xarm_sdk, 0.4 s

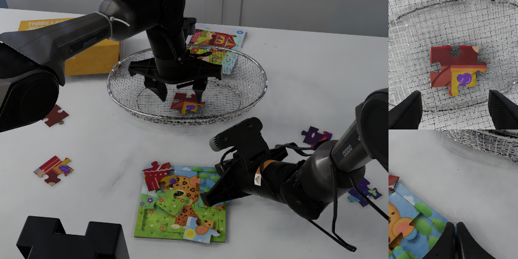R 341 -57 16, 55 54 -64, 70 -71 1, 3. L 472 38 60, 19 -11 -98, -4 -99 10, 63. Camera -116 -72 616, 67 10 -74, 14 -99 0
right.set_servo_cartesian([340.9, -56.7, 15.6, 178.9, -50.1, 45.7])
right.set_gripper_position(26)
left.set_servo_cartesian([471.7, 37.7, 59.5, 174.2, -10.9, -1.4])
left.set_gripper_position(535)

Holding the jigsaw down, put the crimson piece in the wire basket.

right.set_servo_cartesian([336.1, -62.6, 6.7, 179.8, -48.0, 44.5])
right.set_gripper_position(19)
left.set_servo_cartesian([425.7, 42.8, 118.4, 171.3, -10.4, 8.2])
left.set_gripper_position(532)
